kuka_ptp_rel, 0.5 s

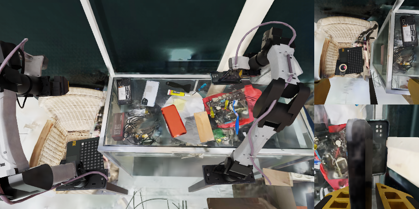R joints -20 115 105 -67 -16 -107, 429 -413 146, 30 19 -94, 95 -4 30, 16. L joints 13 76 97 -83 7 11, 271 354 307, 47 0 -88, 2 -100 1, 94. Camera -96 -16 865, 46 0 -89, -3 -100 -1

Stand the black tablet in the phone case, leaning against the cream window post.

R: PTP_REL {A1 0.01, A2 0.18, A3 0.36, A4 -0.04, A5 -0.29, A6 0.01}
R: GRIP(17.1)
